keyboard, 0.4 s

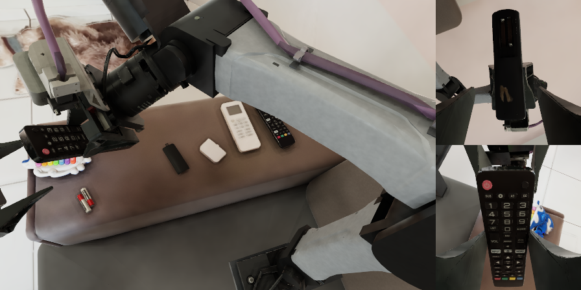R -139 346 170, -78 45 -42, -55 -20 81, 46. L -205 380 132, 77 21 60, -53 -28 80, 72. Camera 586, 14 89 44, 99 -16 0

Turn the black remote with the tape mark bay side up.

R> x45 L> d25 r29 w9
